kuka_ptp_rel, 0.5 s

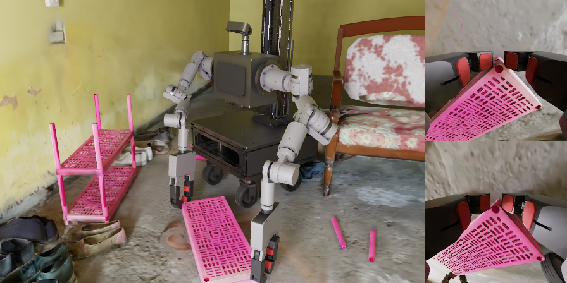R joints -43 113 37 -35 24 70 113, 424 36 57, 14 14 -98, -89 -41 -19, 8. L joints 6 37 48 -42 49 -55 88, 423 686 64, -1 1 -100, 92 39 0, 3. Camera 1239 1547 1042, -52 -78 -34, -83 56 0

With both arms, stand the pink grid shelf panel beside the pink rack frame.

R: PTP_REL {A1 2.18, A2 -0.64, A3 0.31, A4 -4.04, A5 1.53, A6 5.72, A7 0.74}
R: GRIP(0.0)
L: PTP_REL {A1 -5.92, A2 -3.19, A3 0.17, A4 -6.64, A5 5.74, A6 -1.39, A7 -4.17}
L: GRIP(0.0)
